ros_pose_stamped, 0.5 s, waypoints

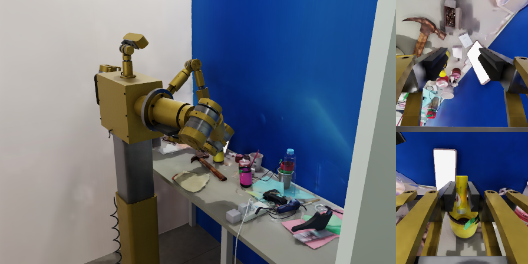R 519 53 120, 93 16 -32, 17 -99 0, 20. L 546 176 184, 11 -23 -97, 89 45 0, 53. Camera -727 -1442 890, 55 76 -34, 81 -59 0
right_pose: {position: {x: 0.5186, y: 0.0534, z: 0.1197}, orientation: {x: -0.809, y: -0.068, z: -0.582, w: 0.049}}
right_gripper: {position: 0.0197}
left_pose: {position: {x: 0.5459, y: 0.1758, z: 0.1840}, orientation: {x: 0.521, y: 0.844, z: -0.069, w: 0.109}}
left_gripper: {position: 0.0531}

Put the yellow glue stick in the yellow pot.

right_pose: {position: {x: 0.5172, y: 0.0528, z: 0.1014}, orientation: {x: -0.813, y: -0.072, z: -0.576, w: 0.047}}
right_gripper: {position: 0.0350}
left_pose: {position: {x: 0.5475, y: 0.1746, z: 0.1863}, orientation: {x: 0.522, y: 0.843, z: -0.069, w: 0.114}}
left_gripper: {position: 0.0549}
